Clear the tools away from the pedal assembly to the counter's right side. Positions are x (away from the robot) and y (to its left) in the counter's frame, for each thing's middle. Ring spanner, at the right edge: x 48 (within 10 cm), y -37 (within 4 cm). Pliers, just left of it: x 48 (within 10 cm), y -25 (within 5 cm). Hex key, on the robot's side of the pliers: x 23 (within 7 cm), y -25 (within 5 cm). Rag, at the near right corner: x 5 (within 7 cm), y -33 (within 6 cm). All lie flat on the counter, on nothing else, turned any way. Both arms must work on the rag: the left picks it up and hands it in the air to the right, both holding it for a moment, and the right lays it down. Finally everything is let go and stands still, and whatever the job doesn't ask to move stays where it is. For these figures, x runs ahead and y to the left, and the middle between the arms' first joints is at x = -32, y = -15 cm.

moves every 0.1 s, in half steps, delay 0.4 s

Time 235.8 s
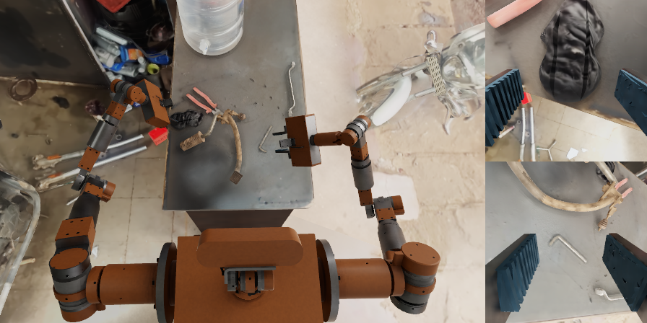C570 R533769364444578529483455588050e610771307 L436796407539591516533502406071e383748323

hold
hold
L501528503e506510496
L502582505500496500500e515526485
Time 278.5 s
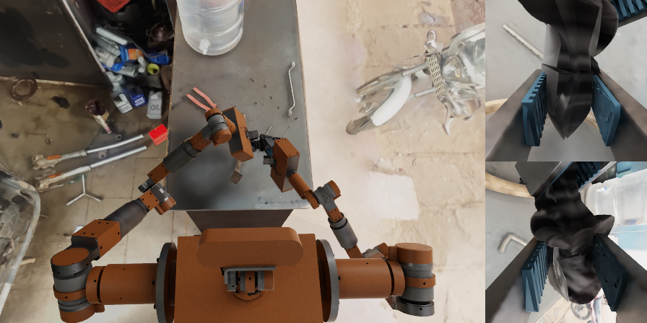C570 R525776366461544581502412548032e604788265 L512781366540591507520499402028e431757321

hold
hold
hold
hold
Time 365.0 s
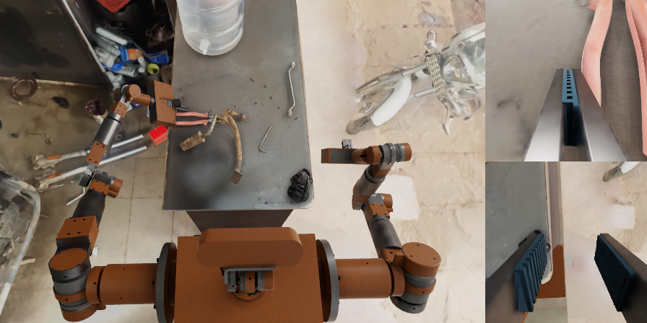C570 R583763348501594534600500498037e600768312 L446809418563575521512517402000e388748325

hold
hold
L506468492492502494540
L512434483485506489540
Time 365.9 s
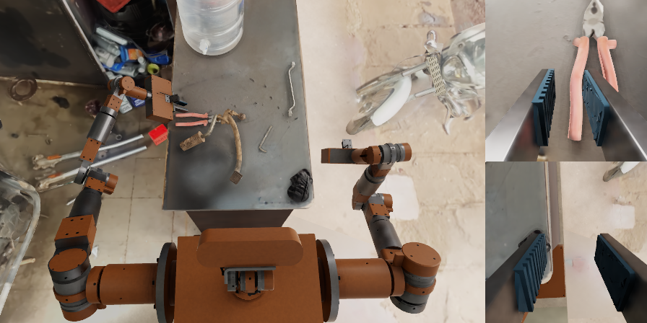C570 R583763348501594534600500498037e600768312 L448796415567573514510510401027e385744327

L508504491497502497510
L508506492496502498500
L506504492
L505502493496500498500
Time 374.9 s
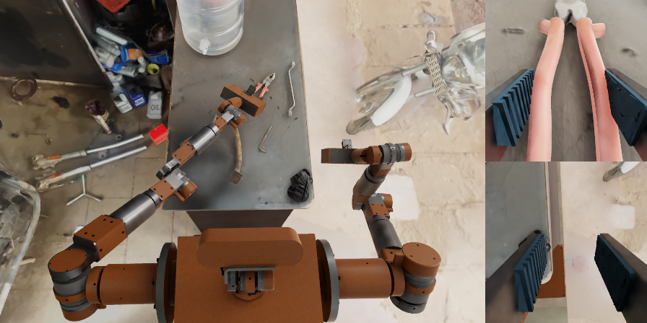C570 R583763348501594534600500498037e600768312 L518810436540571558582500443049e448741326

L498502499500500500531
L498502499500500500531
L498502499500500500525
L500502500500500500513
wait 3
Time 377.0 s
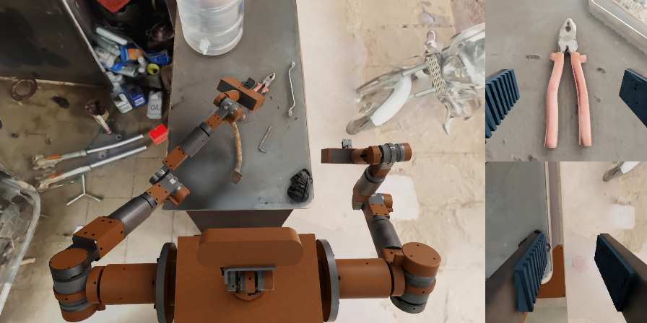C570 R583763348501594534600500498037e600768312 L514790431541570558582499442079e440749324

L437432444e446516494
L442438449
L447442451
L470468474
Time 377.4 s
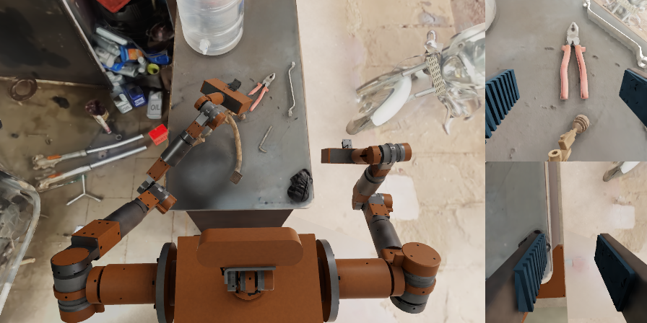C570 R583763348501594534600500498037e600768312 L503777421541570558582500442079e430758320

L493492497
hold
hold
hold
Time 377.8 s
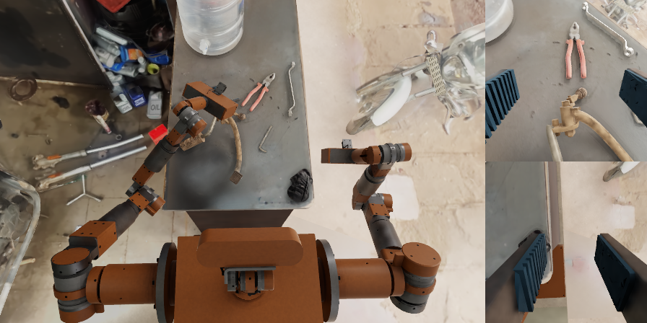C570 R583763348501594534600500498037e600768312 L489762408541570558582500442079e421760319

hold
hold
hold
hold
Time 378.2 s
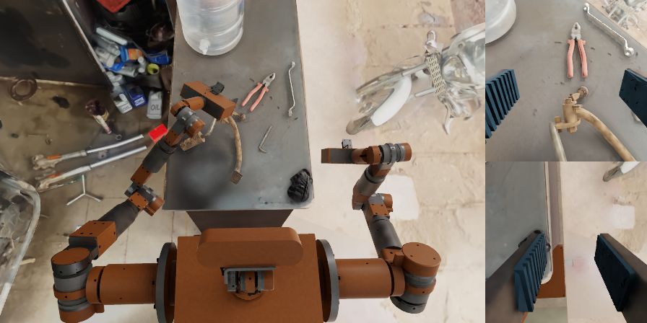C570 R583763348501594534600500498037e600768312 L489762408541570558582500442079e420761319

hold
hold
hold
hold
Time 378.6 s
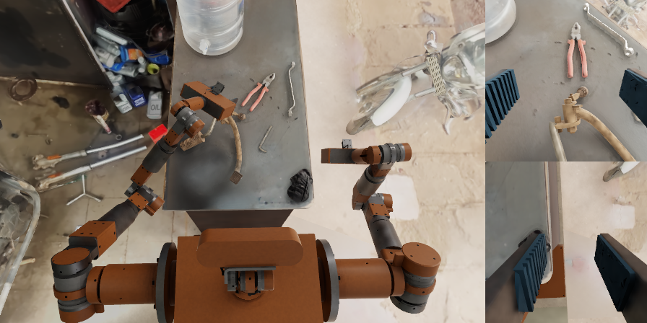C570 R583763348501594534600500498037e600768312 L489762408541570558582500442079e420761319

hold
hold
hold
hold
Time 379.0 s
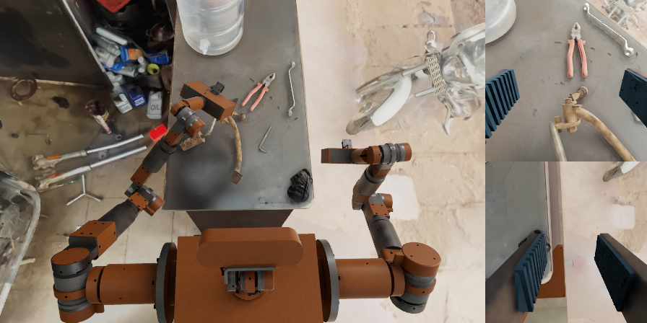C570 R583763348501594534600500498037e600768312 L489762408541570558582500442079e420761319

done
